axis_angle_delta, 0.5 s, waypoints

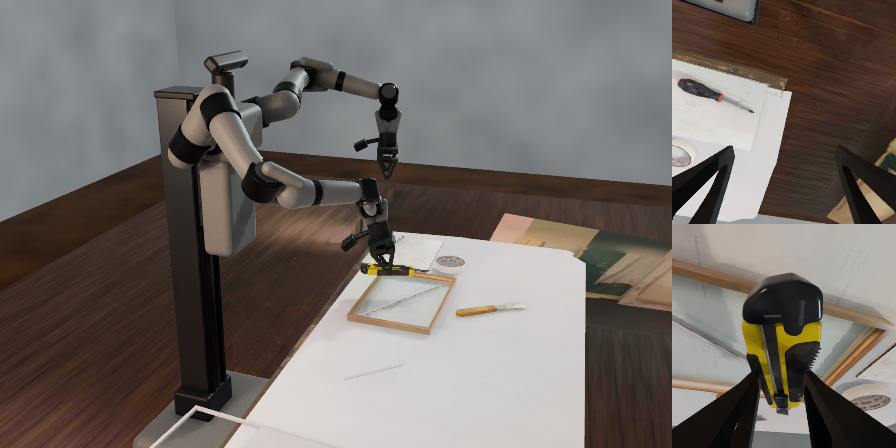R 458 14 72, 24 6 -97, -26 97 0, 35. L 319 459 207, 0 0 -100, -29 96 0, 89. Camera 930 -1647 823, -33 88 -34, 94 35 0

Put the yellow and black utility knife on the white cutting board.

right position: -2.8 17.8 -0.7; rotation: 0.00 -0.04 1.00 15.3; gripper: 0.0
left position: 0.0 0.0 0.0; gripper: 8.9
